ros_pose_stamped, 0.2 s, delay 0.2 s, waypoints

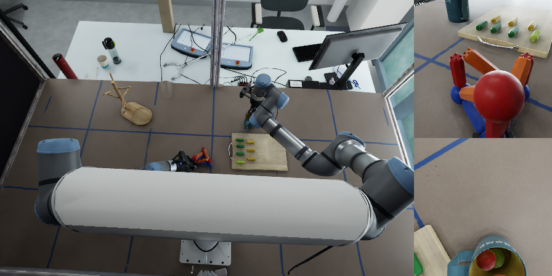R 700 -247 139, 1 0 -100, 86 -51 1, 33. L 400 90 20, 39 -67 -63, -86 -50 0, 34. Camera -144 5 1489, 44 1 -90, 4 -100 1
right_pose: {position: {x: 0.6998, y: -0.2471, z: 0.1392}, orientation: {x: 0.869, y: 0.495, z: 0.003, w: 0.002}}
right_gripper: {position: 0.0333}
left_pose: {position: {x: 0.3997, y: 0.0895, z: 0.0200}, orientation: {x: 0.783, y: -0.451, z: 0.372, w: 0.214}}
left_gripper: {position: 0.0342}

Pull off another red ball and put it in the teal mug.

right_pose: {position: {x: 0.7005, y: -0.2453, z: 0.1022}, orientation: {x: 0.868, y: 0.496, z: 0.002, w: 0.002}}
right_gripper: {position: 0.0000}
left_pose: {position: {x: 0.3986, y: 0.0915, z: 0.0164}, orientation: {x: 0.785, y: -0.451, z: 0.368, w: 0.212}}
left_gripper: {position: 0.0003}
